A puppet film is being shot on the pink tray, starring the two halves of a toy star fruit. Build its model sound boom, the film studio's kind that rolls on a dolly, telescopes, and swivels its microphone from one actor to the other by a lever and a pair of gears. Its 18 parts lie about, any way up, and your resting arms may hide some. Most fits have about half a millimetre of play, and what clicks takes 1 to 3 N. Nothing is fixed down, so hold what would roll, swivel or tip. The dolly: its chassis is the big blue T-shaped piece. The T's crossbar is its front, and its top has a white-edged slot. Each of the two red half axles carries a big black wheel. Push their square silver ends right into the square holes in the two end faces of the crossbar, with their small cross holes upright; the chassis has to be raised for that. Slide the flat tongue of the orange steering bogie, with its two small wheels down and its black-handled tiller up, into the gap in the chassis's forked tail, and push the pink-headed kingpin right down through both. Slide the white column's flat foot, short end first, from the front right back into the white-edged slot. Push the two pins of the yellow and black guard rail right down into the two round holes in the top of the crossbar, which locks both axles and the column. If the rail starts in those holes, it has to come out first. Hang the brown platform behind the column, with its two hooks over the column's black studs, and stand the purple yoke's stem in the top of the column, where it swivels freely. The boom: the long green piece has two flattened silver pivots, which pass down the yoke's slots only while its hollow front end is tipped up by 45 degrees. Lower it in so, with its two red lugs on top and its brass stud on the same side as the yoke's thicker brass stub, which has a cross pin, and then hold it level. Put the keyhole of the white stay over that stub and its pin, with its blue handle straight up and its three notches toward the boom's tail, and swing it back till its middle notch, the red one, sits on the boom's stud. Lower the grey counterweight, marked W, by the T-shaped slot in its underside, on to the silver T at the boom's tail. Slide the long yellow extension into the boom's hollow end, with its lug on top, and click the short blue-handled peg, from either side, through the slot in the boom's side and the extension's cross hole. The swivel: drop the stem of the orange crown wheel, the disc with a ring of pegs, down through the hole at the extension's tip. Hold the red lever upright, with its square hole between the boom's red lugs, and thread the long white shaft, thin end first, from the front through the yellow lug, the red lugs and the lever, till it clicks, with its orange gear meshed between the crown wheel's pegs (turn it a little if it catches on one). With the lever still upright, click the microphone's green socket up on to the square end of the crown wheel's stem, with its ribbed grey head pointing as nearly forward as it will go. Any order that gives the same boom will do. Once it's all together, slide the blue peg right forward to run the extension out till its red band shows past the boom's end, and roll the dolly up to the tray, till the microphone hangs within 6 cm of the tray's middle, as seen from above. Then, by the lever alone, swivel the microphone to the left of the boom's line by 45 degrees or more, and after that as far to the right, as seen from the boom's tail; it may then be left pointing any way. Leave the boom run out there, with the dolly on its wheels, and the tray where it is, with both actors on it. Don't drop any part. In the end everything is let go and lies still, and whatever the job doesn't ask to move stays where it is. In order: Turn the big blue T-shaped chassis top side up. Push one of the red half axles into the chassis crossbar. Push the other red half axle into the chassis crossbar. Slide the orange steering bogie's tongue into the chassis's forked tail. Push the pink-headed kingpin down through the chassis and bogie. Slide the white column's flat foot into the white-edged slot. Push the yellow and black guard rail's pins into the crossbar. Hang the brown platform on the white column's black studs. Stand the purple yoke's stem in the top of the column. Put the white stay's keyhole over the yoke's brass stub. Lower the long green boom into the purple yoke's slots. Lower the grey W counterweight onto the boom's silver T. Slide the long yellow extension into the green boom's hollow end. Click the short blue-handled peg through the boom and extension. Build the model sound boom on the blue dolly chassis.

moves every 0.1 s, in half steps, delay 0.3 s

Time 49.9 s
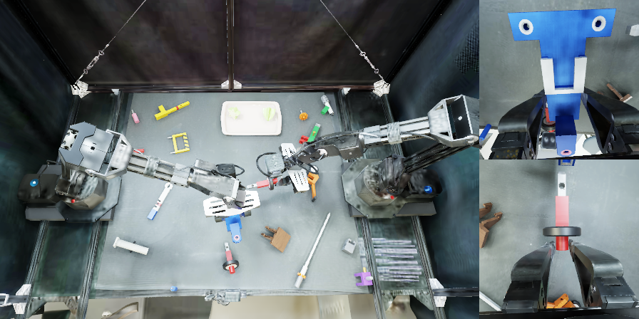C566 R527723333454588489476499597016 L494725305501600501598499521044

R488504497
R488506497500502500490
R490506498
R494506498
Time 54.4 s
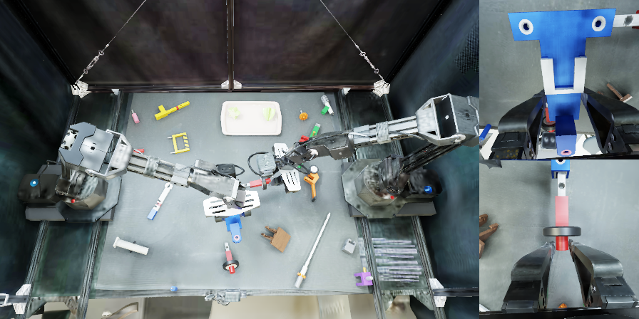C566 R522724334454588490478500598016 L494725305501600501598499521044

R493500497
R494498498
R497498497
R497498497
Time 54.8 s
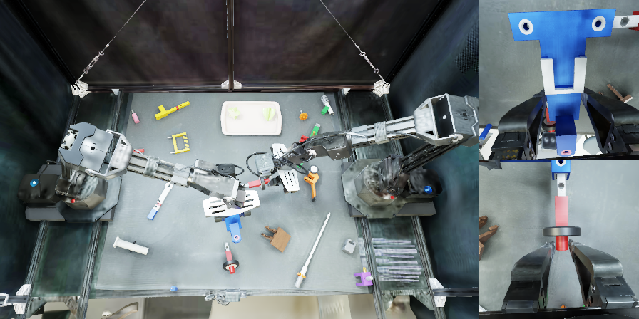C566 R521724334454588490478500598016 L494725305500600501598499522044

R497500497
R496498498
hold
hold
hold
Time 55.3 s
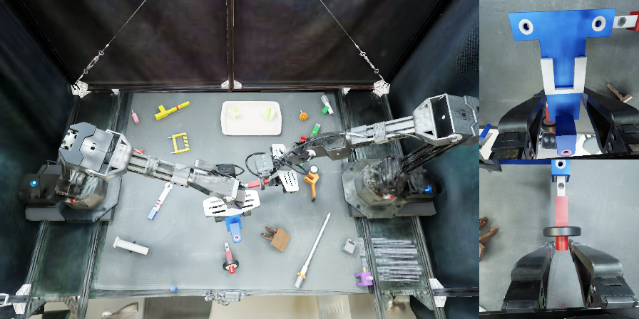C566 R520724333454588490478500598016 L494725305501600501598499522044

R494498498
R491500496
R488500497
R488498497
R491500496
R488498497
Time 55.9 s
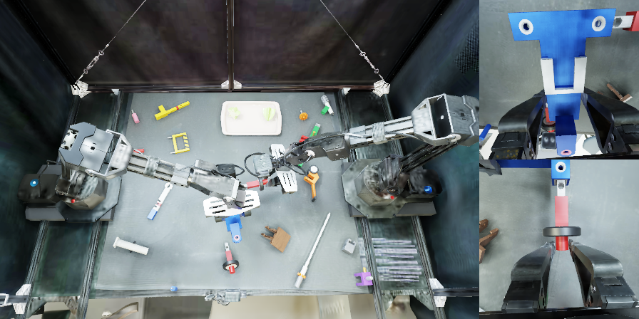C566 R519724333454588490478500598016 L494725305501600501598499522044

R489498495
R489498495
R491498496
R491498496
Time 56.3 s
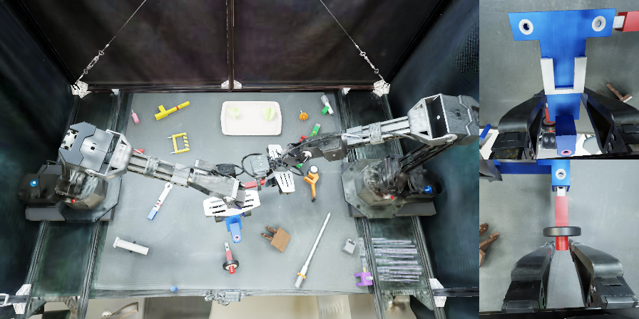C566 R517724333454588490478500598016 L494725305501600501598499522044

R491498496
R491498496
R489498495
R493498497
